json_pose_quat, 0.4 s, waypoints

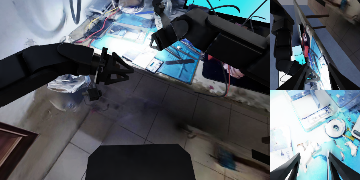R 646 -74 37, 47 41 -78, 64 -77 -2, 53. L 454 43 73, -1 -92 -40, 5 40 -92, 40. Base. Camera 219 23 374, 51 -1 -86, -2 -100 0
{"right": {"position": [0.646, -0.074, 0.037], "rotation": [0.121, -0.887, -0.320, -0.312], "gripper": 0.053}, "left": {"position": [0.454, 0.043, 0.073], "rotation": [0.009, 0.024, 0.836, -0.549], "gripper": 0.040}, "base": [0.000, 0.000, 0.000]}

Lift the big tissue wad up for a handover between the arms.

{"right": {"position": [0.653, -0.071, 0.030], "rotation": [0.113, -0.888, -0.333, -0.296], "gripper": 0.054}, "left": {"rotation": [0.008, 0.024, 0.836, -0.549]}}
